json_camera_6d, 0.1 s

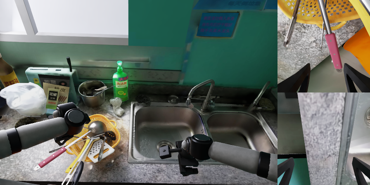R 186 297 782, -2 73 68, 0 -68 73, 89. L -316 182 744, -34 73 59, 55 67 -51, 50. Camera 978, 3 -76 -65
{"right": {"position": [0.186, 0.297, 0.782], "rotation": [-1.000, -0.017, -0.014, 0.001, -0.678, 0.735], "gripper": 0.089}, "left": {"position": [-0.316, 0.182, 0.744], "rotation": [0.768, -0.153, 0.621, 0.545, 0.665, -0.510], "gripper": 0.050}}

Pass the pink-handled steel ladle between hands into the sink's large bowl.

{"right": {"position": [0.186, 0.297, 0.782], "rotation": [-1.000, -0.017, -0.014, 0.001, -0.678, 0.735], "gripper": 0.089}, "left": {"position": [-0.340, 0.215, 0.732], "rotation": [0.647, -0.298, 0.702, 0.727, 0.519, -0.450], "gripper": 0.046}}
